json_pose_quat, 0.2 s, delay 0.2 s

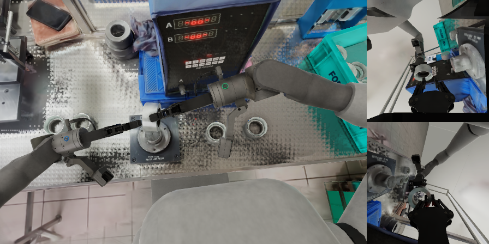R 287 92 266, -17 97 -17, -31 11 95, 12. L 293 148 208, 12 -98 15, 34 -10 -94, 28. Camera 131 43 756, 27 -3 -96, -12 -99 0
{"right": {"position": [0.287, 0.092, 0.266], "rotation": [0.038, -0.173, 0.744, 0.645], "gripper": 0.012}, "left": {"position": [0.293, 0.148, 0.208], "rotation": [0.168, 0.069, 0.649, -0.739], "gripper": 0.028}}

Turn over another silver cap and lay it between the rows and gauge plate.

{"right": {"position": [0.286, 0.092, 0.269], "rotation": [0.038, -0.173, 0.742, 0.647], "gripper": 0.000}, "left": {"position": [0.295, 0.144, 0.208], "rotation": [0.168, 0.069, 0.649, -0.738], "gripper": 0.029}}
